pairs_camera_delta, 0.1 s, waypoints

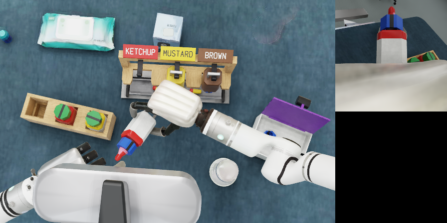R -53 26 937, -70 53 47, -69 -66 -28, 43, tips -19 92 124, -34 133 145, -32 81 87, -42 81 67, -56 83 55. L -113 116 837, 74 -2 68, 63 -34 -70, 48, tips -3 89 126, 12 135 147, 18 80 84, 35 78 77, 50 82 63. Camera 1124, 0 -18 -98

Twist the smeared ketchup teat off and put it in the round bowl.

R: position x=-2 y=+12 z=-11 rotation rx=-7.8 ry=-4.3 rz=-0.1 grip=-43 thumb thumb_x=+0 thumb_y=+0 thumb_z=+0 index index_x=+0 index_y=+0 index_z=+0 | L: position x=+0 y=+0 z=+0 rotation rx=+0.1 ry=-0.1 rz=+0.1 grip=+6 thumb thumb_x=+0 thumb_y=+1 thumb_z=-1 index index_x=+0 index_y=-1 index_z=+0
